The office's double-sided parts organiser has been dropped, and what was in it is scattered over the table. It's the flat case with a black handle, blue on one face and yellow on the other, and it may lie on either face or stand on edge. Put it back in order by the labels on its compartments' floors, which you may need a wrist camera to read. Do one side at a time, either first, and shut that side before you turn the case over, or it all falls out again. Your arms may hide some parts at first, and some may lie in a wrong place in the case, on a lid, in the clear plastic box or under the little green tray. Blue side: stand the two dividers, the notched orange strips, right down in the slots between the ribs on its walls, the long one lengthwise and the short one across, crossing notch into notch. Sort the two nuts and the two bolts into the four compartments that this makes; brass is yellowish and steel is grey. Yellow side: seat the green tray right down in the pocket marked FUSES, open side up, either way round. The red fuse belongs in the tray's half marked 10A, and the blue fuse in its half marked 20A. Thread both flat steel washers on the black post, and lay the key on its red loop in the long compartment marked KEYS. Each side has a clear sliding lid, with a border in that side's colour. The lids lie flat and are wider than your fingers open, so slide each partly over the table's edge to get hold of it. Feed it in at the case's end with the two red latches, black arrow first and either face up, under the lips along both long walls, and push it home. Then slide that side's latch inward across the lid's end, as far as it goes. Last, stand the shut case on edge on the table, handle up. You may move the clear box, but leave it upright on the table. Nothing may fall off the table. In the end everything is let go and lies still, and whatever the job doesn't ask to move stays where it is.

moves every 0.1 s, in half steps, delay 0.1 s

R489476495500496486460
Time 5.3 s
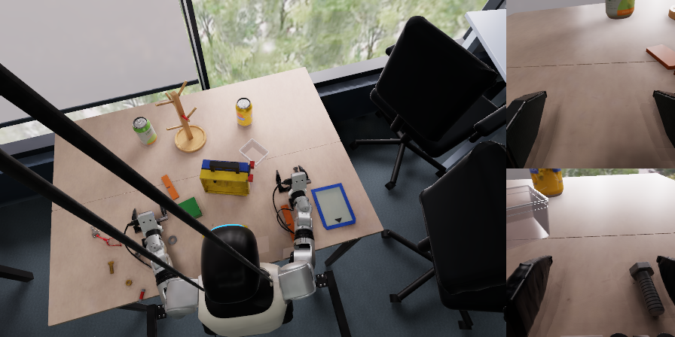C562 R527758380478511597598504522082e532741291 L400759345465515592594509534082e437745264

R475454489499494472460
R463432488501490462461
R461424489501490460480
R452404478500486450492
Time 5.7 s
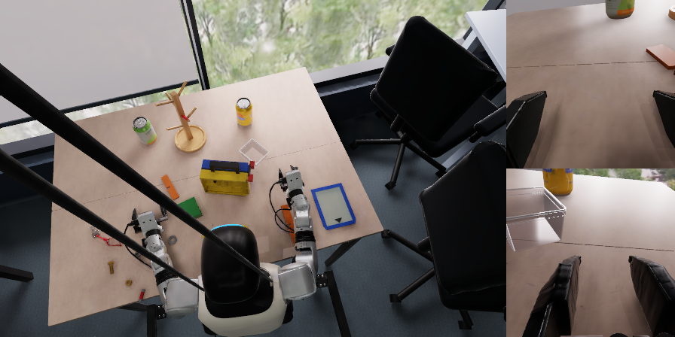C562 R523751378476516596596489526035e535741289 L400759345465515592594509534082e437745264

R442386465501482440500
R431374450506476432500
R424376443508474430500
R421392434512470429500
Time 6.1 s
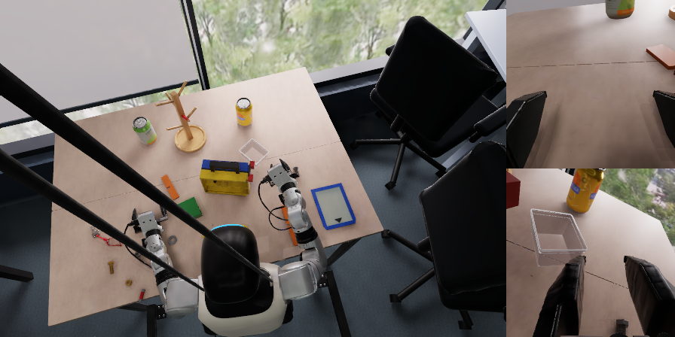C562 R512731372471523593581455537031e541736294 L400759345465515592594509534082e437745264

R419406432517468427500
R419436440525466428500
R417456450532466431500
R413494469544468437500
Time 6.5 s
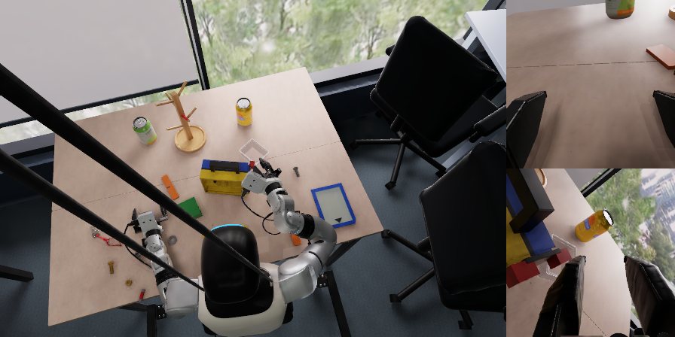C562 R496713362461525589544421542031e545722307 L400759345465515592594509534082e437745264

R409514483555468442500
R403554488564474451500
R402576490573480458500
R436556492553490476500
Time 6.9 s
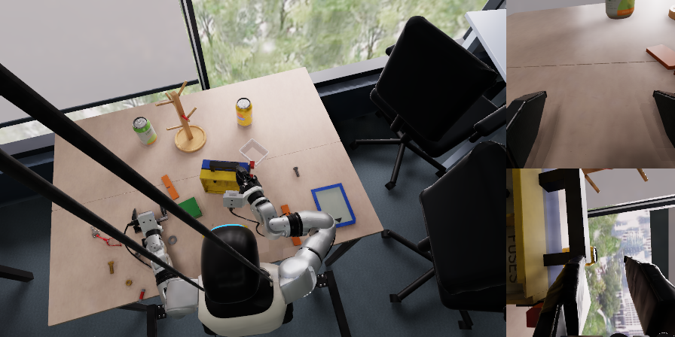C562 R480718357451513586508402519031e542716312 L400759345465515592594509534082e437745264

R476518501532496488500
R503490508512502497500
R503484508508502501500
R503482508506502503500
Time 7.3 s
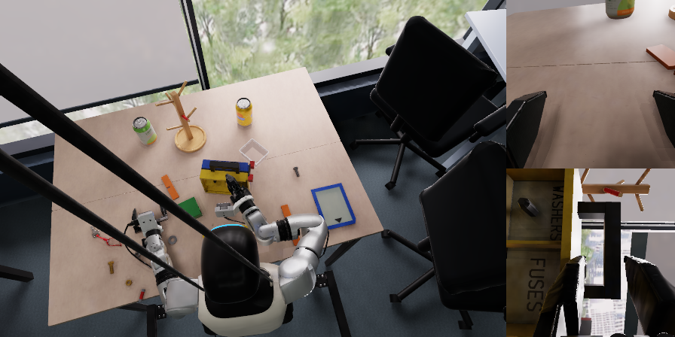C562 R474725356447504585498400504031e537720312 L400759345465515592594509534082e437745264

R503480508508502503500
R503482506506502503500
R502486504
R502492504
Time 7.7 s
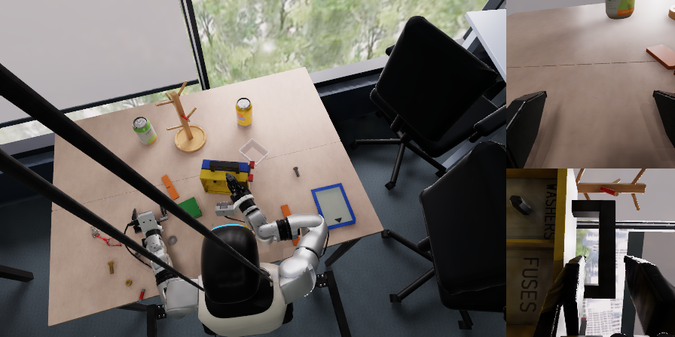C562 R474724357448502585499400502031e537720312 L400759345465515592594509534082e437745264

R502496502
hold
hold
hold
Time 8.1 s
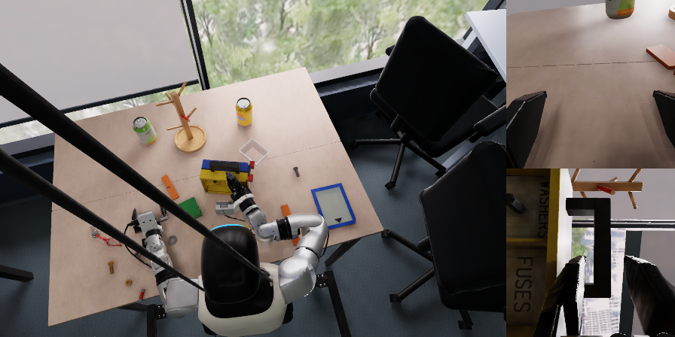C562 R474723357448501585499400501031e537720312 L400759345465515592594509534082e437745264

hold
R490500517500502500500
R480498534
R483500544
R493506543496502500500
R499506540
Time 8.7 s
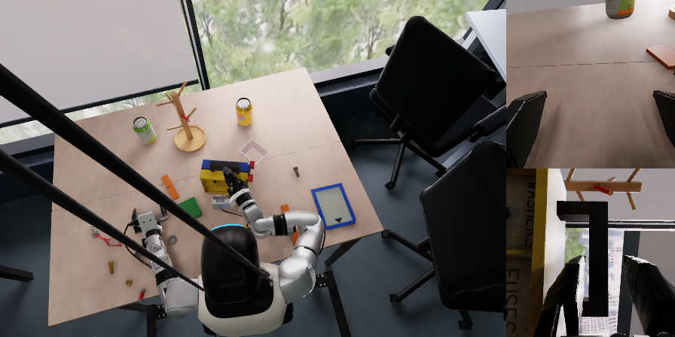C562 R472722362449500586499400500031e534719314 L400759345465515592594509534082e437745264

R499504538
R501502526
R501502512
hold
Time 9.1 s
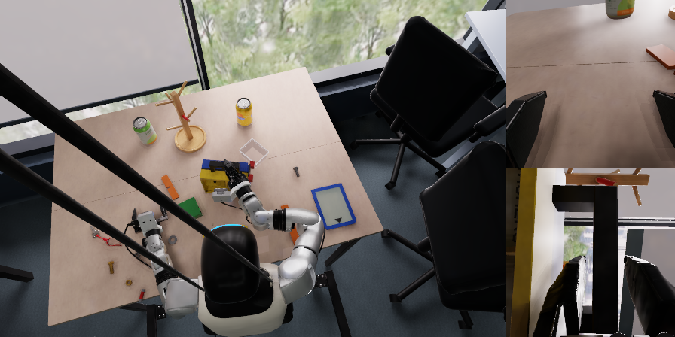C562 R472723368449501586499400501031e534719314 L400759345465515592594509534082e437745264

hold
hold
R500504502498502502470
R500504502498502502470
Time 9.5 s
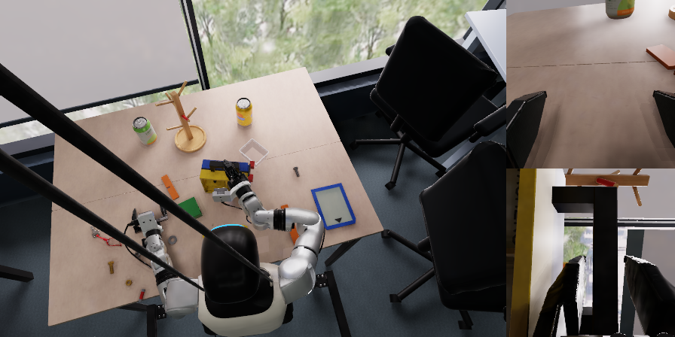C562 R472723368449501586499400501024e534719314 L400759345465515592594509534082e437745264

R500502502500500500484
R500502500500500500485
R500502500500500500485
R500502500500500500485
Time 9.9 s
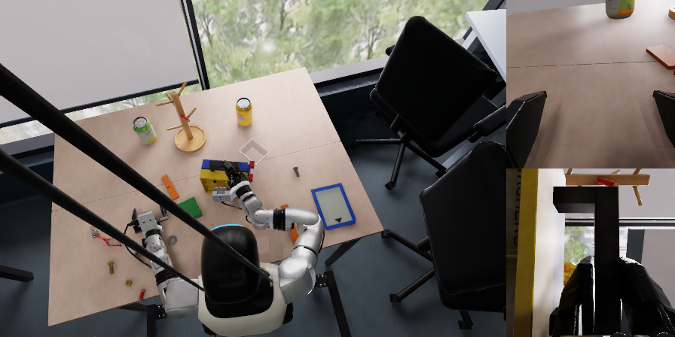C562 R472723368449501586500400501016e534719314 L400759345465515592594509534082e437745264

hold
R502484504492502501490
R505466509486506502490
R510464517469512504490
R515464526463518510490
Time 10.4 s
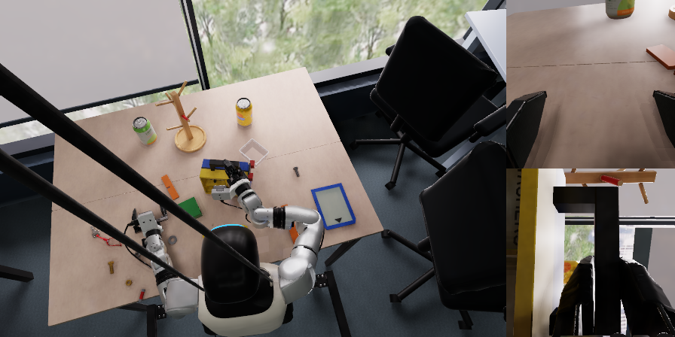C562 R472722369450506586499400506016e534717315 L400759345465515592594509534082e437745264

R521478531456522513490
R523492531454522515490
R527502529454522515490
R529506530454522517490
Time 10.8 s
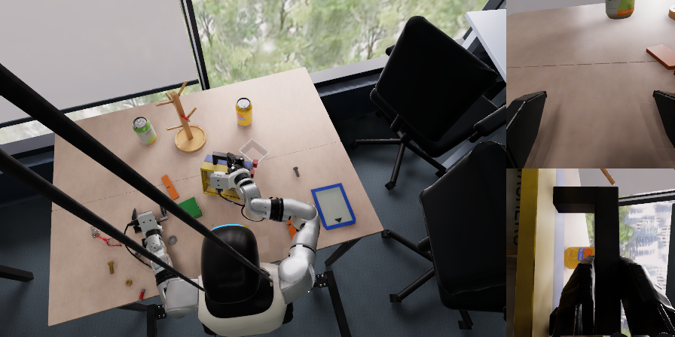C562 R475720373461529587507407535016e530712318 L400759345465515592594509534082e437745264

R529512526453522519490
R529516524453522521490
R530522520455522521490
R530526516457522523490
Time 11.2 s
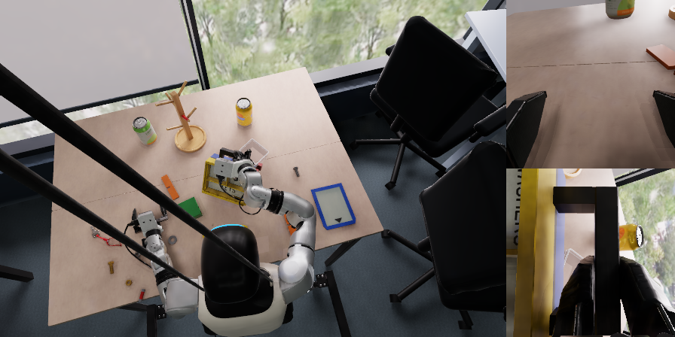C562 R481724377468551580522422558016e528709319 L400759345465515592594509534082e437745264

R529532511457520523490
R529534508457520525490
R528542503456520527490
R524544499458520529490
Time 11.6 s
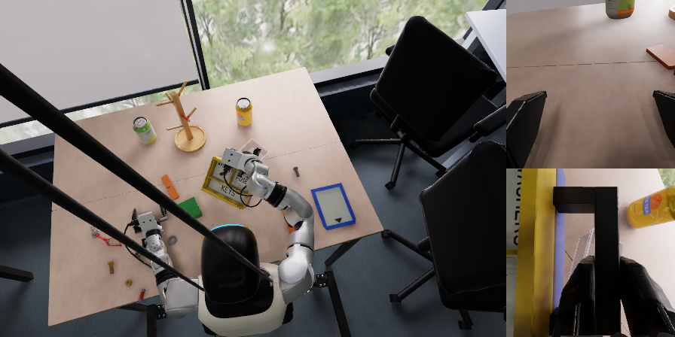C562 R487732379471567568541444572016e527709319 L400759345465515592594509534082e437745264

R523552495460520530490
R521552492460518531490
R518554488462518534490
R514556486463518536490
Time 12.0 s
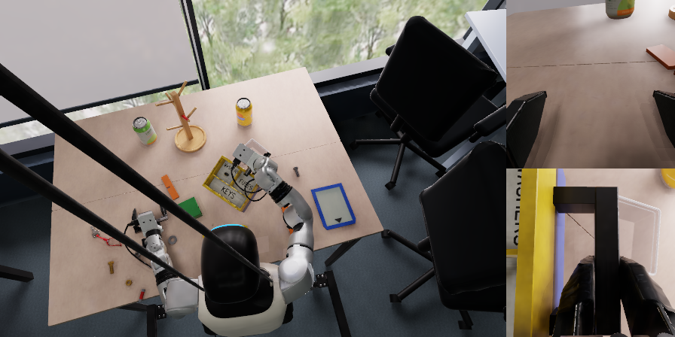C562 R493742378469578554559471576016e527712318 L400759345465515592594509534082e437745264

R508560483468516534490
R504560482472512531490
R497542490483506522490
R490524497494500513490
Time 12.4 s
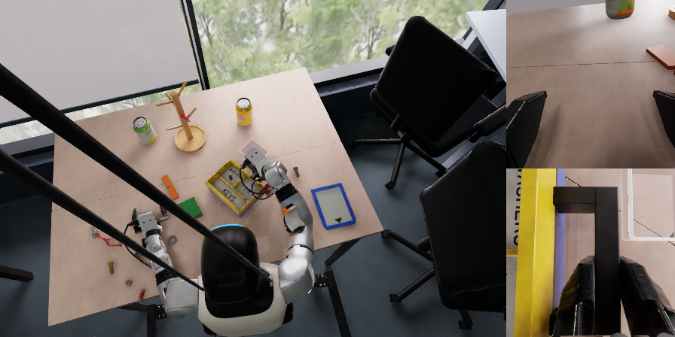C562 R497755375461582543571497571016e528716317 L400759345465515592594509534082e437745264

R488512501501496506490
R490514501
R492512497
R492510497
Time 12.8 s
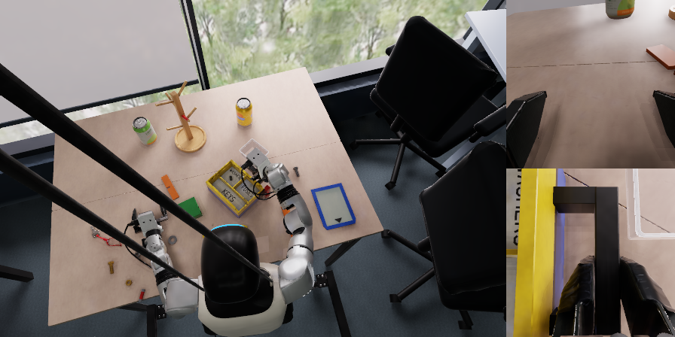C562 R496757375457580542571500571016e528718316 L400759345465515592594509534082e437745264

R493508495
R493510495
R495508493
R495508493
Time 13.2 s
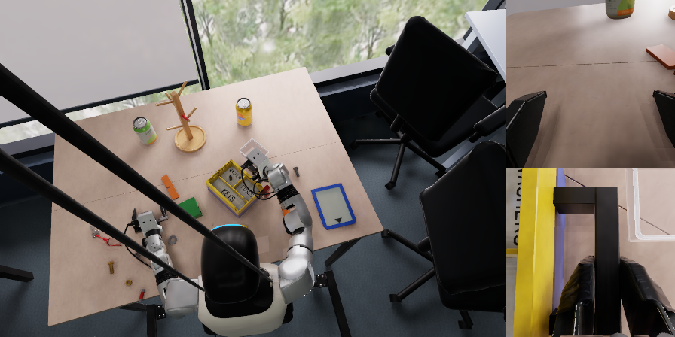C562 R496757376457579543570500571016e528718316 L400759345465515592594509534082e436745264

R493508493
R495508493
R495508493
R495508493
R495508493
R495508493
R495508493
R497508494
R495508493496498498514 L548480504481526504460
R497508494498498498512 L596458505461552509460
R503482488498498500510 L640434507448572510460
R515446494 L653406514454578511471
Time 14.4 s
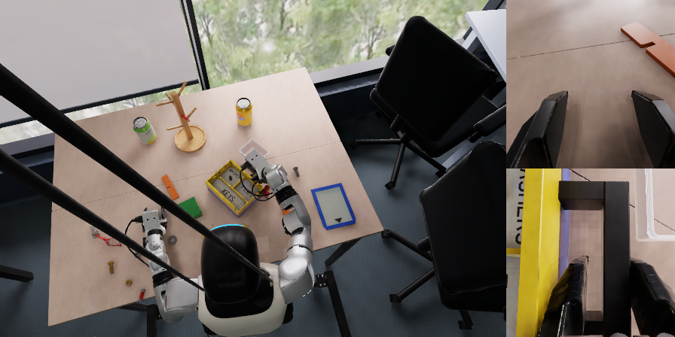C562 R495759375457580541570500572027e527718316 L408758345480533592598516516043e433743263

R517428490 L662416507455574505483
R511422489502502502500 L661428499455570505494
R525422479509512507500 L662444493458564501500
R542426467515520512500 L658456489460558501500
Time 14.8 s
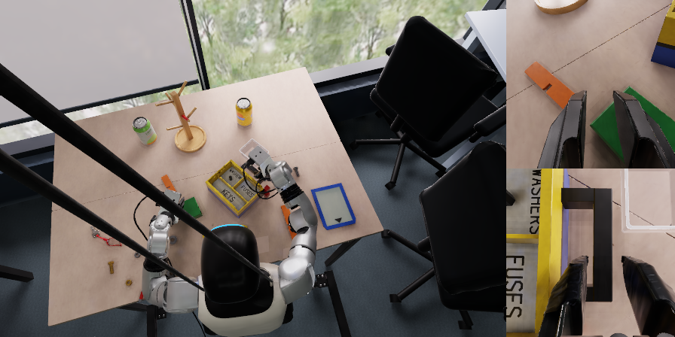C562 R499749372458581542571500571027e532717315 L435744348518556581594516468020e423735276

R573444444522528515500 L630474489470542498500
R593458431524530515500 L606488488478532497500
R606466422528532515500 L588490492486522496500
R610462424530532516500 L586482502491520495500
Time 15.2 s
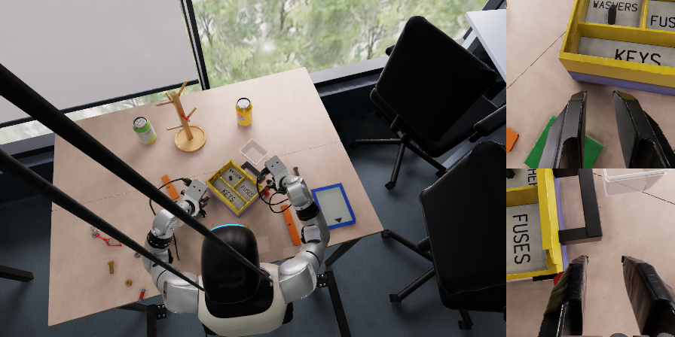C562 R509746363460576552580500560027e541724308 L455740346535569564583508445020e423727293

R604464422530530516500 L614486504493522491500
R606464424533530514500 L638492506495522489500
R611464427535532512500 L656500507502516486500
R611464427535530512500 L650504512505508489500e575498531
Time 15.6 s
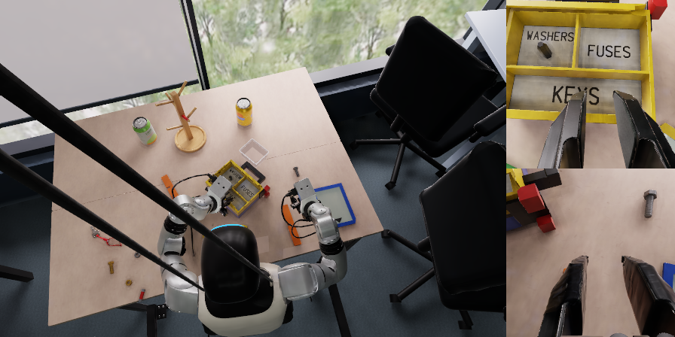C562 R532745345469565570592501540027e553732283 L479741345547572551573500432020e434725302

R571464458527520507500e511490395 L595494517509500491500e538492519
R535466490520508500500e509486455 L542486517509498493500
R503476506510500499500 L512480514509496493500
R504492502 L506474515509496493500
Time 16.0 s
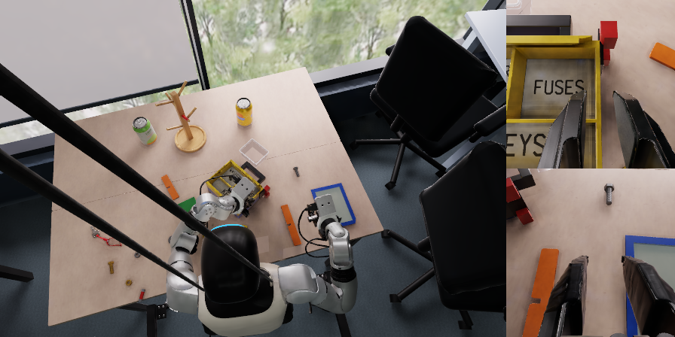C562 R542741338474554580595501531027e555732265 L493744345550571549571499430020e442726305

R506498499 L506474515509496493500
R504498498 L507474513507498493500
R504500498 L505478511507498493500
L503484506505498495500
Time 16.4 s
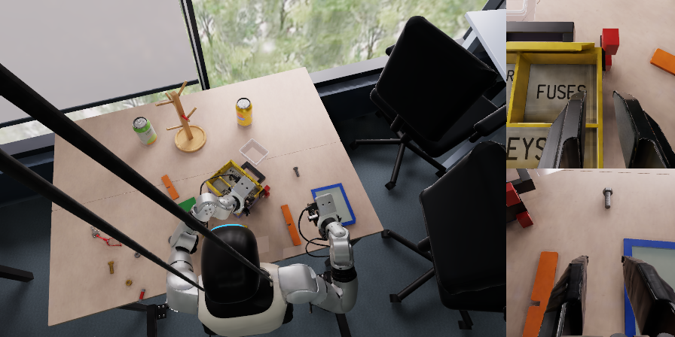C562 R543740338474553581595501530027e555732265 L494743347550570551572499431020e442725305

L502490504
hold
hold
hold
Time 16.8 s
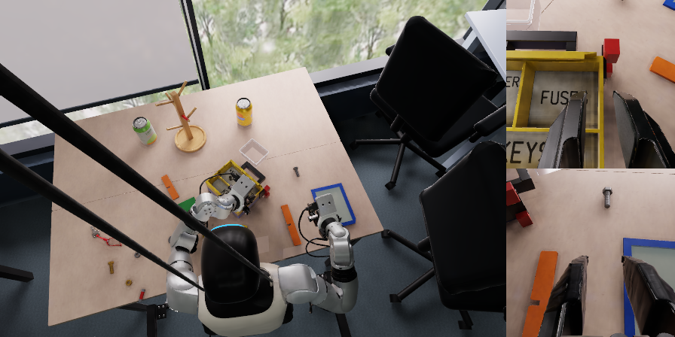C562 R543740338474554580595500530027e555732265 L494741347551568553572499431020e442725305

hold
L513514508500502500500
L526526517500504500500
L522538519
L513542512
L506540503
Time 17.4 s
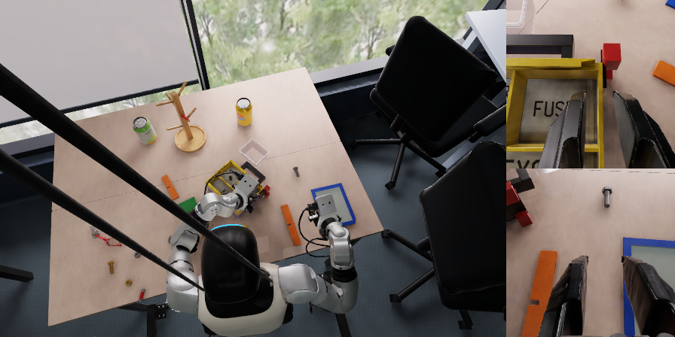C562 R543740338474554580595500530027e555732265 L497745350552568552572499430020e443725306

L502542500
L498528502
L498516502
L498508500
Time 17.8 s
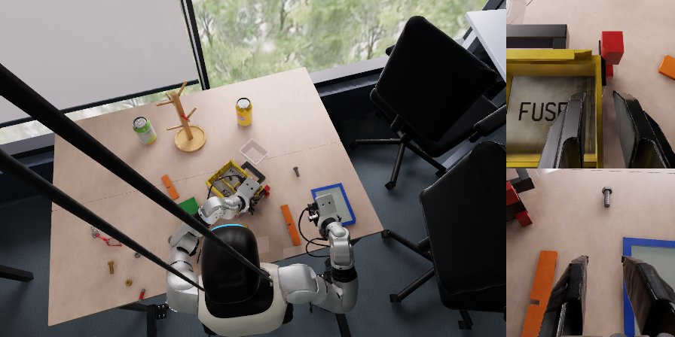C562 R543740338474554580595500530027e555732265 L498750350552567552571499430020e443726304

L498506498
L498506498
L498506498
L498504500
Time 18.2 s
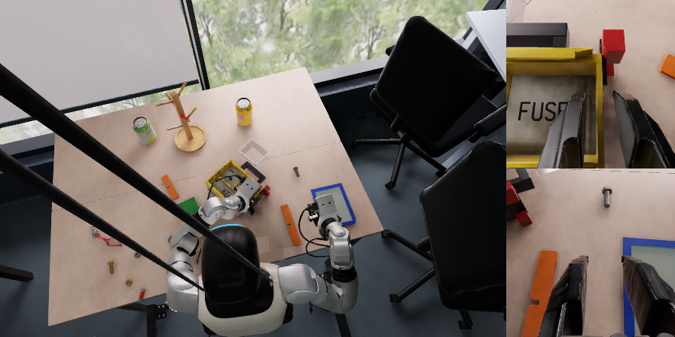C562 R543740338474554580595500530027e555732265 L498750350552568552571499430020e443727304

hold
hold
hold
L498500500500500502481
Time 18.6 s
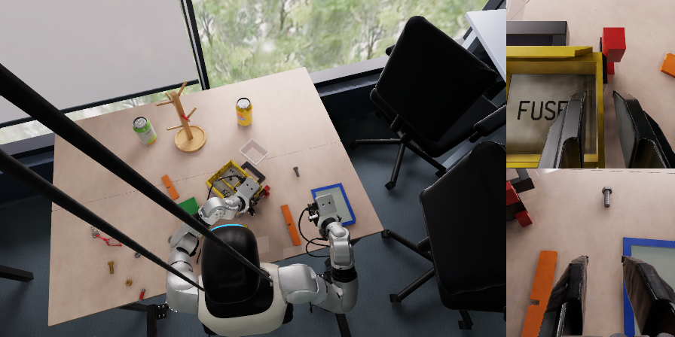C562 R543740338474554580595500530027e555732265 L498751350552568552571499430020e442727304

L500500500500502502481
L500500500500502500492
hold
hold
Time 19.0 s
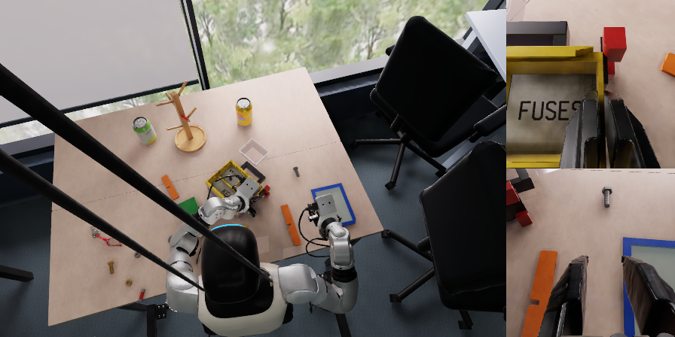C562 R543740338474554580595500530027e555732265 L498751350552568552571499430004e442726304

hold
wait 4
L500482498
L500462500
L500444498
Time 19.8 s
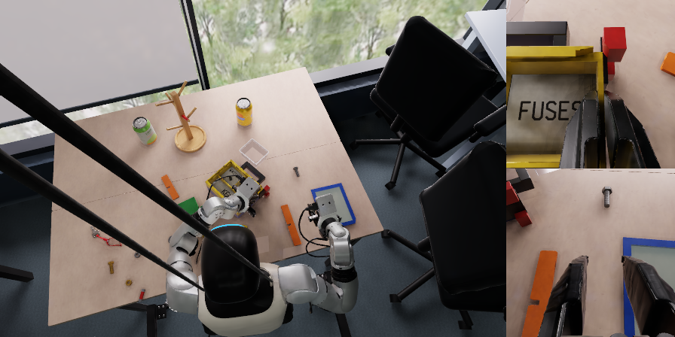C562 R543740338474554580595500530027e555732265 L497750349552569551571499429004e442726305

L502430504504500498498
L505426491504518497498
L500428480502534498498
L497452471502548498498
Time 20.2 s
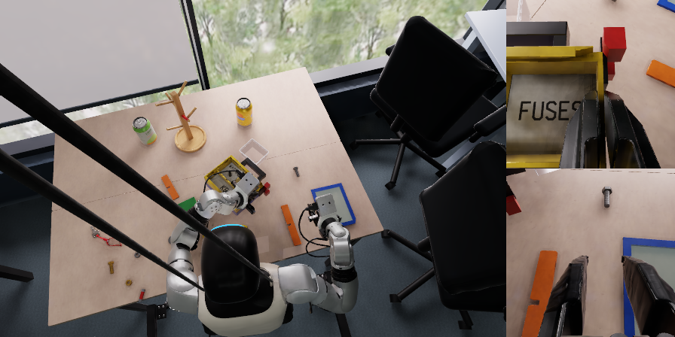C562 R543740338474554580595500530027e555732265 L497741348555569547566499425004e442721307

L498474470502552498498e445444506
L498492470502554496498
L499488474504554497498
L499488476505556495498
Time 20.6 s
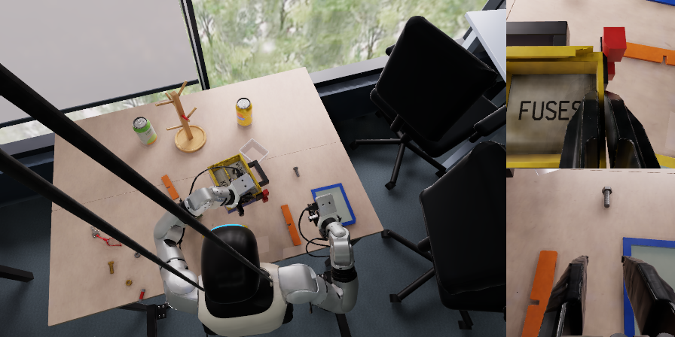C562 R543740338474554580595500530027e555732265 L495738343566570527541497409004e434712308

L494486481507556495498
L489486491507554495498
L485486494509554495498
L484494496509554495498
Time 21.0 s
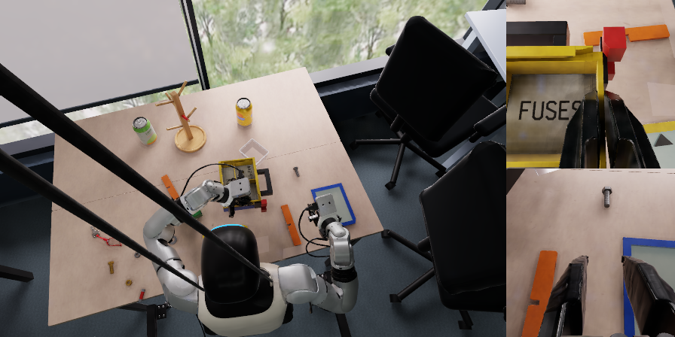C562 R543740338474554580595500530027e555732265 L493737338573569502508495400004e430707308

L480504500509552495498
L485516504508538497498
L493522507508526497498
L499520508506512497498
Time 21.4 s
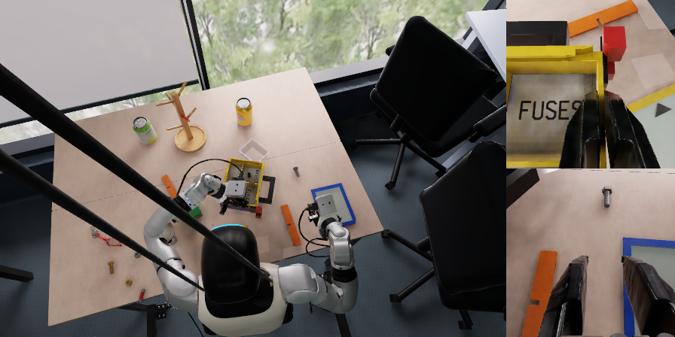C562 R543740338474554580595500530027e555732265 L490741336571568483480496402004e430707308

L501516510505504495498
L503510510505500495498
L505508511507500495498
L507508509506500497498
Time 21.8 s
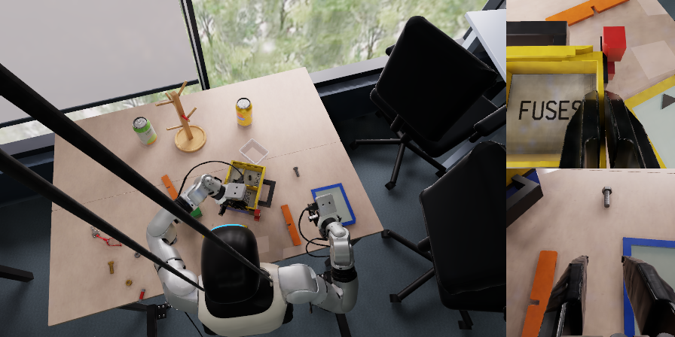C562 R543740338474554580595500530027e555732265 L489745336570568480476495403004e431710308

L507508511507498495498
L507510511505498495498
L505510511505498495498
L507508511507498495498
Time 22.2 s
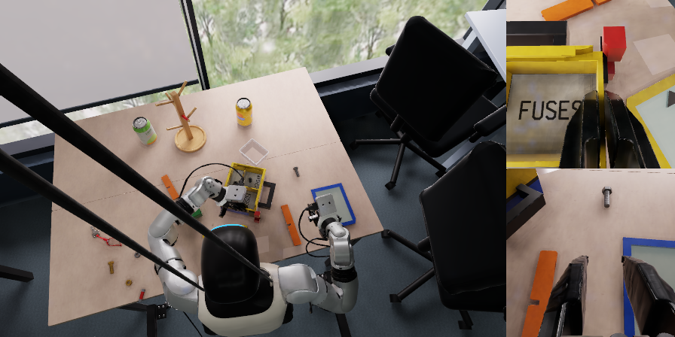C562 R543740338474554580595500530027e555732265 L489749336570568479476496403004e432712308

L505512509
L505508507
L503504506
L502502504
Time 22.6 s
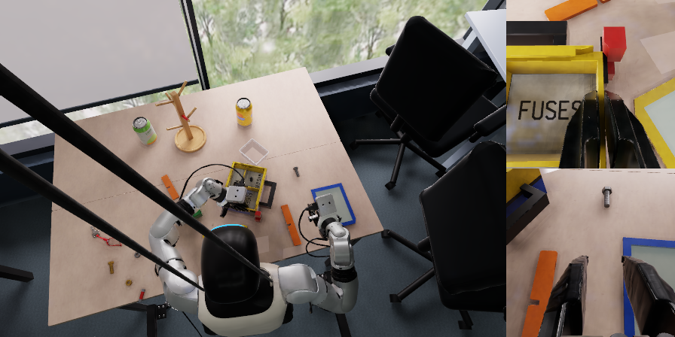C562 R543740338474554580595500530027e555732265 L490751336571568481475499403004e432713307

L502500504
L502500504
L502500504
hold
L502500502498498500540
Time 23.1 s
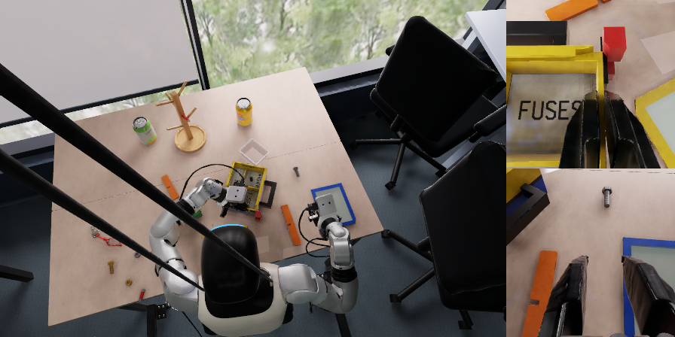C562 R543740338474554580595500530027e555732265 L490751337571567482476499403004e432713308

L500500502498498500540
L500498502500500500540
L502496500500500498540
L502496500500500498536
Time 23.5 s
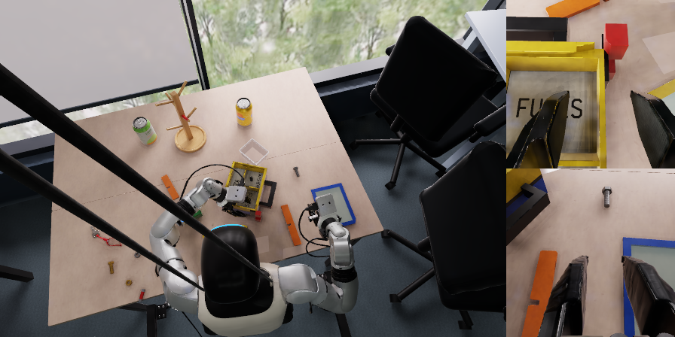C562 R543740338474554580595500530027e555732265 L490751337571568482477498403054e432713308

L502496500502500500521
L500498500502500500506
hold
hold
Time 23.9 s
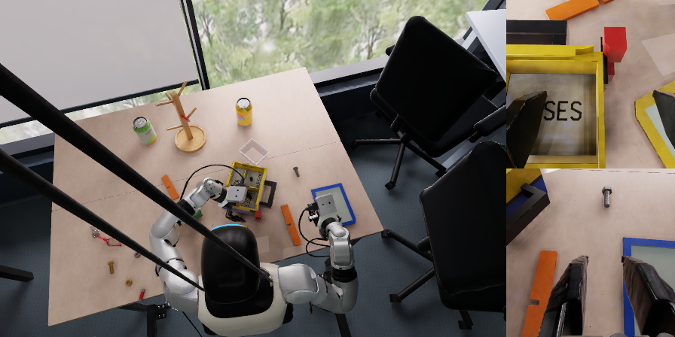C562 R543740338474554580595500530027e555732265 L490751337572567482477498403081e432713307

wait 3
L489474505
L481450506
L473436505498498496500
L472440501497498494500
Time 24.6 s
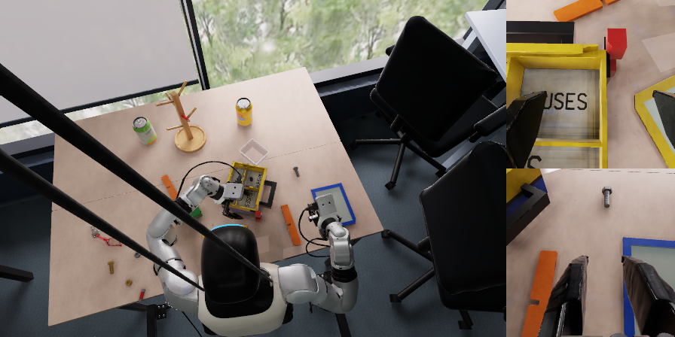C562 R543740338474554580595500530027e555732265 L488748338571568484478500402081e431711307

L431462502498474486500
L393480503499450478500
L367500502501436490500
L373504501503440504500
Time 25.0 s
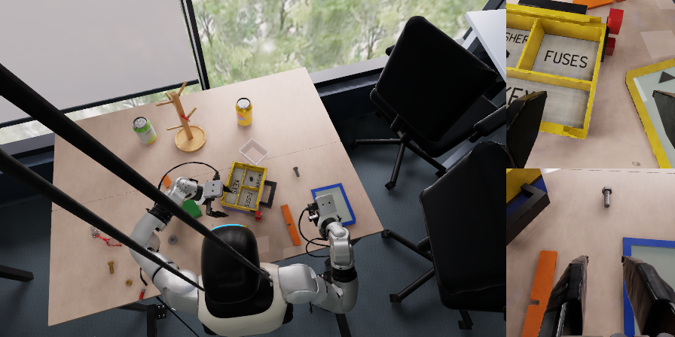C562 R543740338474554580595500530027e555732265 L471742339577563498499498400081e419708299

L375512503499448526500
L369526502491452539500
L365538504480456552500
L357550503475458561500
